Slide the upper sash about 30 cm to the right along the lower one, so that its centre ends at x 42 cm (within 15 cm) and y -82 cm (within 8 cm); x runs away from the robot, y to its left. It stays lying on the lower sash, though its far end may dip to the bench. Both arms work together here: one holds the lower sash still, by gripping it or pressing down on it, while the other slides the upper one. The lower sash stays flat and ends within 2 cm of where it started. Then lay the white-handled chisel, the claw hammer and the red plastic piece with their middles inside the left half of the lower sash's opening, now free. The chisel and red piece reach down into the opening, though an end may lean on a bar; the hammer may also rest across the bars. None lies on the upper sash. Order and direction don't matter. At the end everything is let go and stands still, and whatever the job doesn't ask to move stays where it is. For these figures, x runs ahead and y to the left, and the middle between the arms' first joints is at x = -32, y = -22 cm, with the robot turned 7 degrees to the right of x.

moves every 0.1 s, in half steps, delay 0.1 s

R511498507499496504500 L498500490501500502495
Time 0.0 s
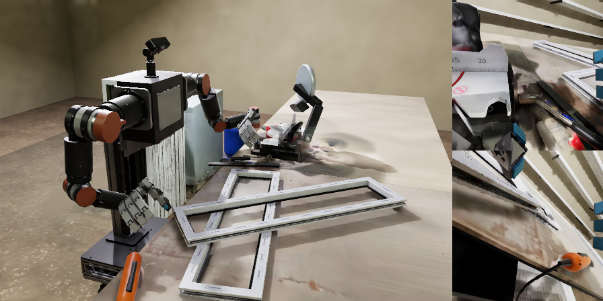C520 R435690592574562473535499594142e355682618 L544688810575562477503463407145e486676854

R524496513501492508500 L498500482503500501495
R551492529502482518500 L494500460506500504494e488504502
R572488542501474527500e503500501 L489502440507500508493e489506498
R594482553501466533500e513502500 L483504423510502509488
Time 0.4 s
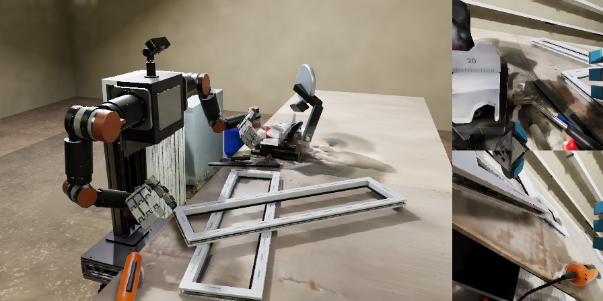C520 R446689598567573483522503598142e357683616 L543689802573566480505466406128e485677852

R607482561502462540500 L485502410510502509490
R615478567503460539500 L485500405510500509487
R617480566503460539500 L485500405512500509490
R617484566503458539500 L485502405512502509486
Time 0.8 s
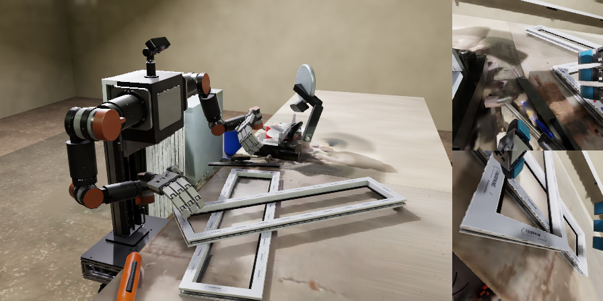C520 R470686612541591501491504600142e367684616 L539690783567573487507475403103e485678842

R617486566504458541500 L484504404510502509491
R618488568504460541500 L485508405510500509487
R620490567505460538500 L483510406510500509491
R620492567505460538500 L483516406510502509486
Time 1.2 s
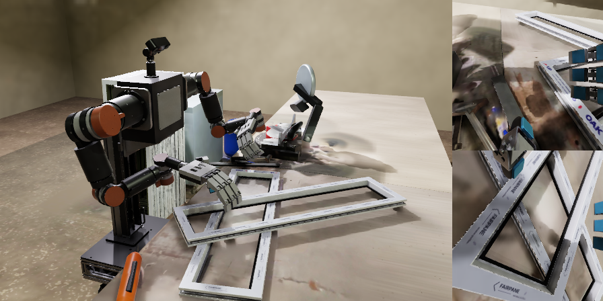C520 R495686626506599510460493592142e391681618 L536692762561579493509484402080e487677830

R620494567503460539500e659436492 L484520408507502508491
R606494559504466535500e643424478 L487520422506500506491
R590490544500472530500 L489518434506500506494
R560494531500480519500 L492512454504500505494
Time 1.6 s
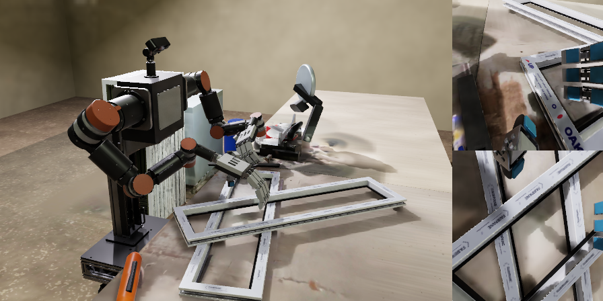C520 R517687639475596509442477578142e417670618 L533697745556582498510491401062e487676819

R537492519502490510500e546456481 L494506472
R515498507499496504500e527472480 L498502488
R505496496
hold
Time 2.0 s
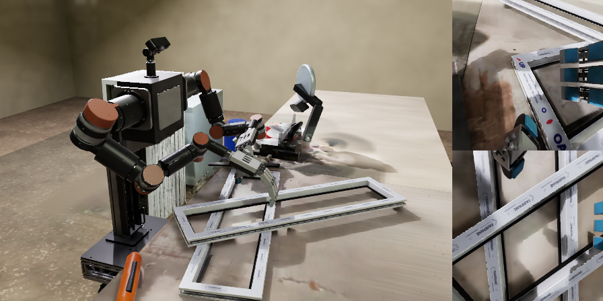C520 R522686641471595508439475575142e425663616 L533698742556583498510491401062e486675816

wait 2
R500512500 L501514497
R502524499 L501528497
R501536497 L501538497
R499544498e495500474 L503544497
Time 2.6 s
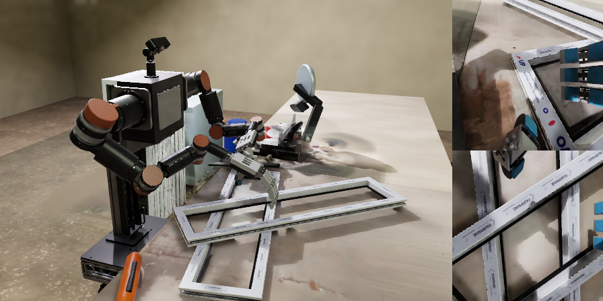C520 R522689641471595508439475575142e424663616 L533701742556583498510491401062e486675816

R501536491e499494468 L499532498501500502491
R504524482 L498520501501500502491
R505512485 L500510500500500500473
R505504485 L500502500500500500471
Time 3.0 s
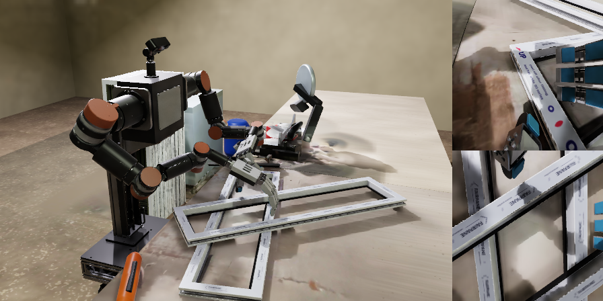C520 R523696639471595508439475575142e424663611 L533707741556583498510491401020e485676816

R505500483
R505500483e506488475
R503500486e508486474
R502500487
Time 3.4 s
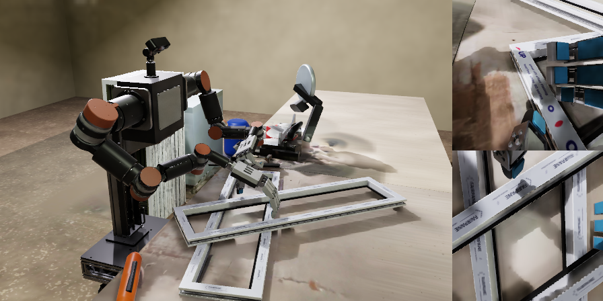C520 R524696636471595508439475575142e424662608 L533707741556583498510491401022e485676816

R498500484500502500500
R498500475
R497500469500504500500
R499500467
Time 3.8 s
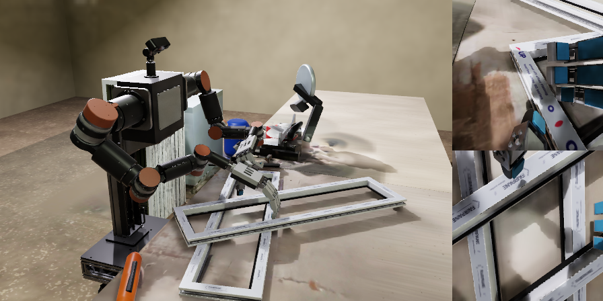C520 R524696632471595509440475576142e423662605 L533707741556583498510491401022e485676816

R498502465501504502500
R497502463
R497500463500504500500
R498500465
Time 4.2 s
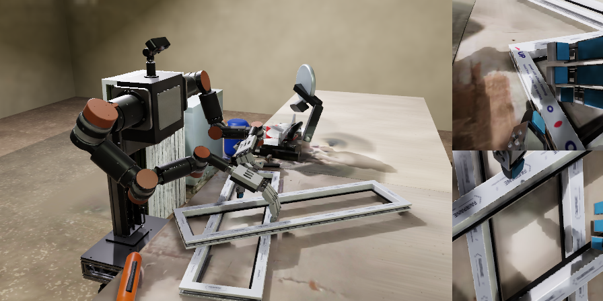C520 R523696624471595510442474577141e422662601 L533707741556583498510491401022e485676816

R498500465500504500500
R497500463500506500500
R497500463
R498500465500504500500
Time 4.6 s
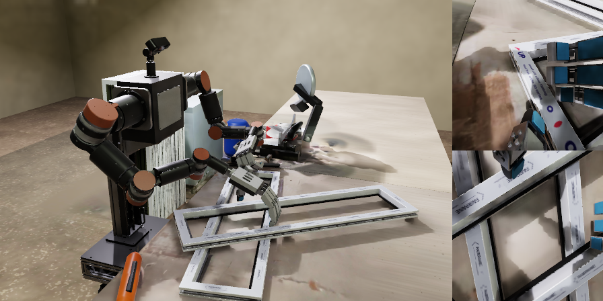C520 R523696617471595511444474579140e420662598 L533707741556583498510491401022e485676816

R498502465
R498502465498504501500
R497500463
R497500463500504500500
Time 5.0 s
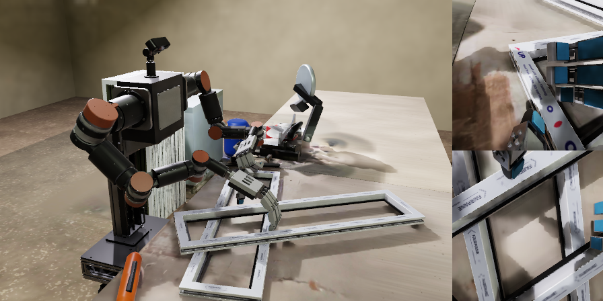C520 R522696609471595511446474580140e418662594 L533707741556583498510491401022e485676816

R497500463
R496500465500504500500
R498500465
R498500465500504500500
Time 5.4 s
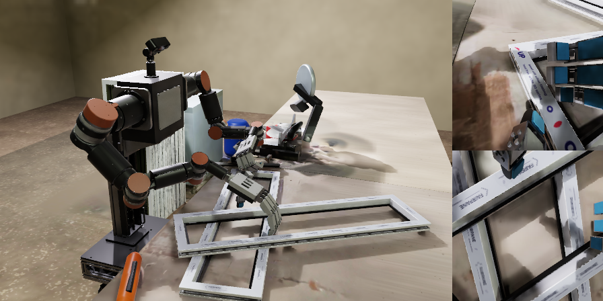C520 R522696602472595512448474581140e417661591 L533707741556583498510491401022e485676816

R497500463
R497500463500504500500
R497500463
R498500465500504500500
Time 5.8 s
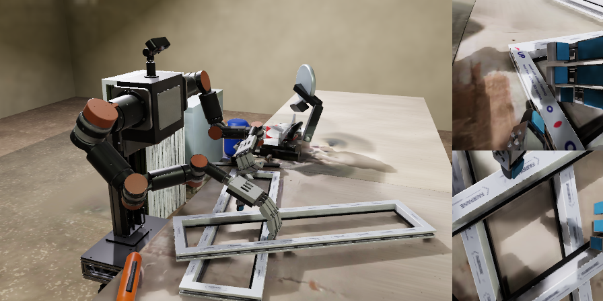C520 R521696596472595513450474583140e415661588 L533707741556583498510491401022e485676816

R497500463498506501500
R497500463
R498500465500504500500
R497500463
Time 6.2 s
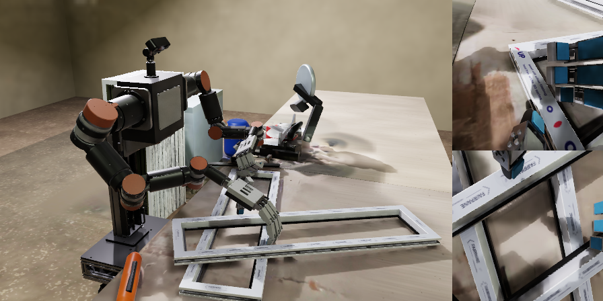C520 R521696587473595514453474584140e414660585 L533707741556583498510491401022e485676816

R497500463500504500500
R497500463
R496500465500504500500
R495500463
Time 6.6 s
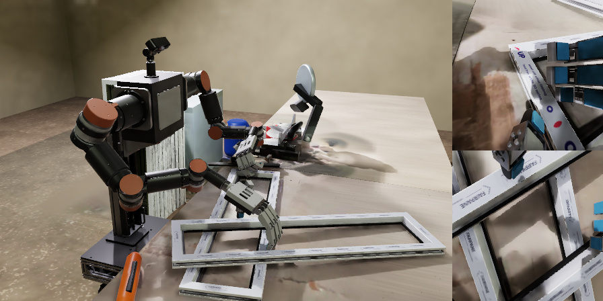C520 R520696580473595515455474586140e413659583 L533707741556583498510491401022e485676816

R497502463500504500500
R497500463
R498500465500504500500
R497500463498506501500
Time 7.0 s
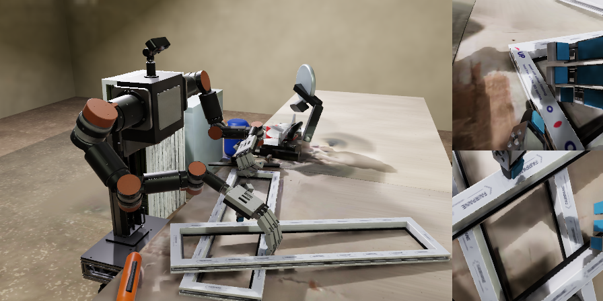C520 R520696573474595515457474586140e412658581 L533707741556583498510491401022e485676816

R498500465
R498500465500504500500
R495500463
R495500463500504500500
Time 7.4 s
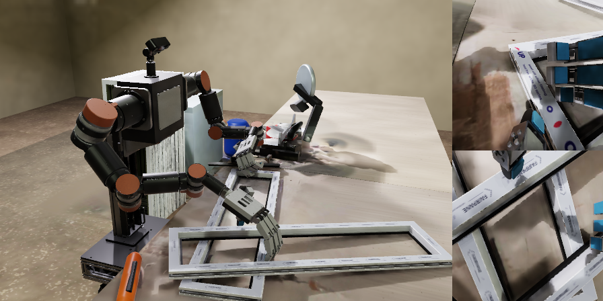C520 R519696565474595516459474588140e411657579 L533707741556583498510491401022e485676816

R499500467
R500500500500500500500
R500500500
R503502497
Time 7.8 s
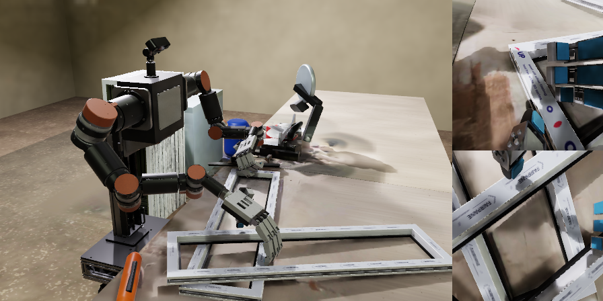C520 R519696563474595516460475588140e411657578 L533707741556583498510491401022e485676816

R500500494
hold
hold
R499500496
R500500494
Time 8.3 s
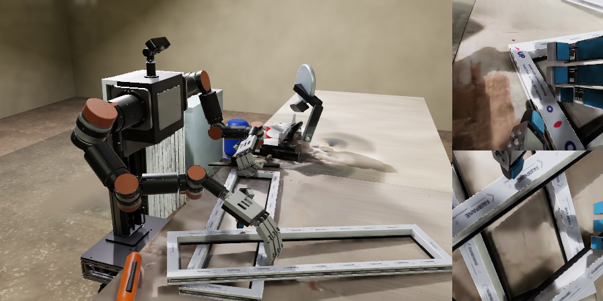C520 R519696562474595516460474588140e411656578 L533707741556583498510491401022e485676816

R498500488
R496498484
R495498481
R494500479500502500500
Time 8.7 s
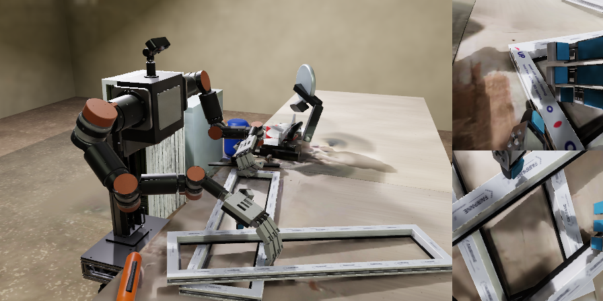C520 R519696560474595516460474588140e410656577 L533707741556583498510491401022e485676816

R493500479
R493500479500504500500
R494500479
R494502479500504500500
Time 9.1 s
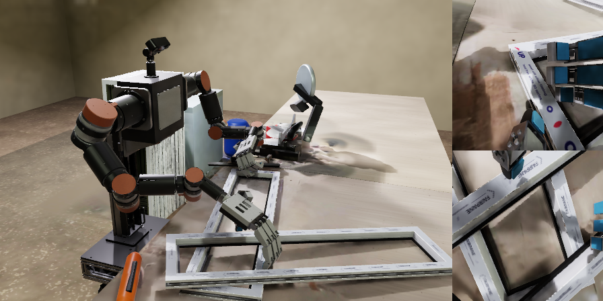C520 R517696555474595517461474589140e409656575 L533707741556583498510491401022e485676816

R494500479
R494500479500504500500
R500500500500500500500
R500500500500500500500
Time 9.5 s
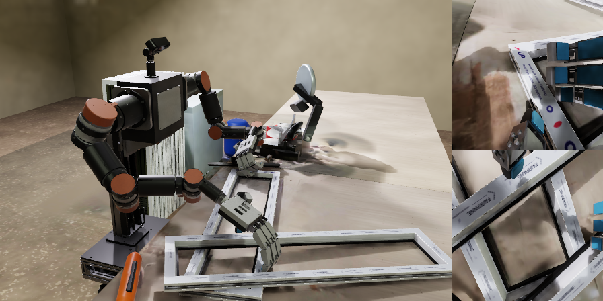C520 R517696553475595517463474589140e409655575 L533707741556583498510491401022e485676816

R501502504
hold
hold
hold
